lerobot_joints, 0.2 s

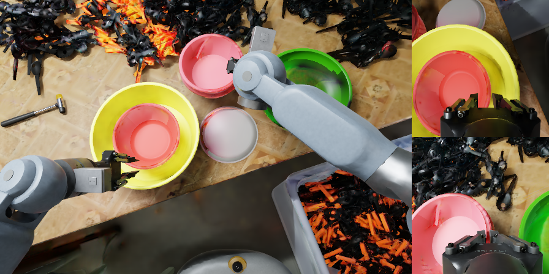R joints 14 78 -58 56 129 -19 52, 731 -12 104, 52 8 -85, -16 -97 -19, 7. L joints 31 -23 10 -106 3 24 63, 449 262 111, 25 -29 -92, -96 -1 -26, 26. Camera 328 25 865, 25 7 -96, 1 -100 -7
{"right_j1.pos": 13.5, "right_j2.pos": 77.9, "right_j3.pos": -58.1, "right_j4.pos": 55.5, "right_j5.pos": 129.1, "right_j6.pos": -18.7, "right_j7.pos": 51.7, "right_grip.pos": 7, "left_j1.pos": 30.9, "left_j2.pos": -23.1, "left_j3.pos": 9.9, "left_j4.pos": -106.5, "left_j5.pos": 2.8, "left_j6.pos": 24.4, "left_j7.pos": 62.8, "left_grip.pos": 25}

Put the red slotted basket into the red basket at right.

{"right_j1.pos": 13.2, "right_j2.pos": 78.2, "right_j3.pos": -58.2, "right_j4.pos": 54.8, "right_j5.pos": 129.3, "right_j6.pos": -18.8, "right_j7.pos": 51.6, "right_grip.pos": 20, "left_j1.pos": 30.9, "left_j2.pos": -23.1, "left_j3.pos": 9.9, "left_j4.pos": -106.5, "left_j5.pos": 2.8, "left_j6.pos": 24.5, "left_j7.pos": 62.8, "left_grip.pos": 25}
